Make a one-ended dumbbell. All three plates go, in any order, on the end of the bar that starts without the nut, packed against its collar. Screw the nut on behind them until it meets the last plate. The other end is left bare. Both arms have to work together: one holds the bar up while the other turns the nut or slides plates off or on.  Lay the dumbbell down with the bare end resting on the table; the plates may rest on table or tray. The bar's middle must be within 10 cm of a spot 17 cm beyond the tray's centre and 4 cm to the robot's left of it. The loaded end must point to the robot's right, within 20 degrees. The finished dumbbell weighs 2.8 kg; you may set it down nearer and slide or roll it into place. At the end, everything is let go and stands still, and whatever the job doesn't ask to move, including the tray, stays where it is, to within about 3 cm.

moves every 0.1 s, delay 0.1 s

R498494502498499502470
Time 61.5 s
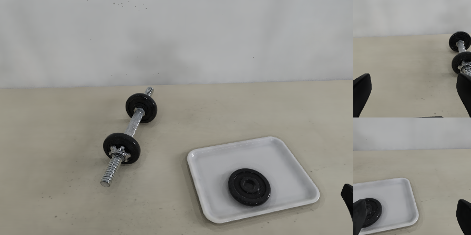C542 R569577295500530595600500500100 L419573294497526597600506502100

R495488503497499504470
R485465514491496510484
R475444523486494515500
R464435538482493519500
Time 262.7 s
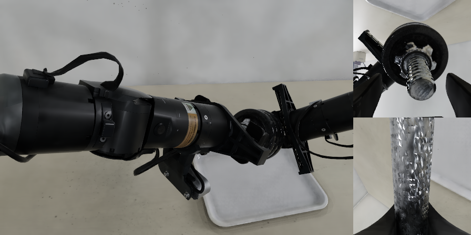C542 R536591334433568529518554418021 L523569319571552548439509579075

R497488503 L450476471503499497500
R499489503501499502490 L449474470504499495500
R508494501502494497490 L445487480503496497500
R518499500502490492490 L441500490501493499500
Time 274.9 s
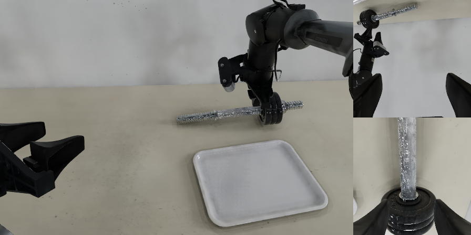C542 R546596377516593532495468595050 L456561309548535580413509548075

hold
hold
hold
hold
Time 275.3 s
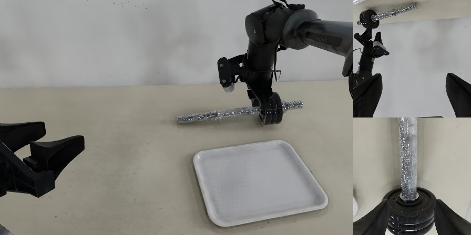C542 R546596377516593532495469595050 L456561309548535580413509548075

hold
hold
hold
hold
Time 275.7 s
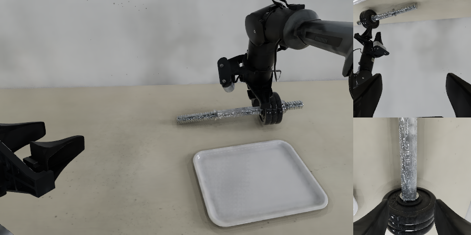C542 R546596377516593532495469595050 L456561309548535580413509548075

hold
hold
hold
hold
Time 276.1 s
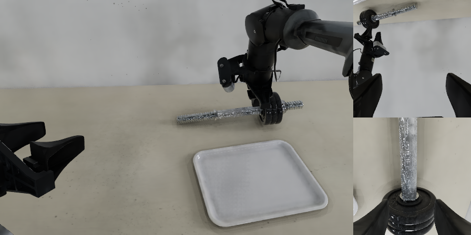C542 R546596377516593532495469595050 L456561309548535580413509548075

done
